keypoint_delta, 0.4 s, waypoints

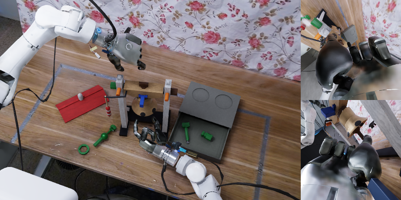R -17 1174 700, -13 -18 97, 99 1 14, 52, tips -3 -141 241, -3 -205 242, 9 -149 145, 31 -152 138, 49 -153 126. L -70 917 764, 2 96 29, 99 -5 9, 49, tips -37 142 228, -36 202 226, -17 159 128, 3 162 122, 21 171 111. Camera 1311, 0 83 56, 100 0 0

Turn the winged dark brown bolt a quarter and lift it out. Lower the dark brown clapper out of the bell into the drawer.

R500502501494500498503499500t500499500i500501500 L542548434514482533505475565t500500500i500500500
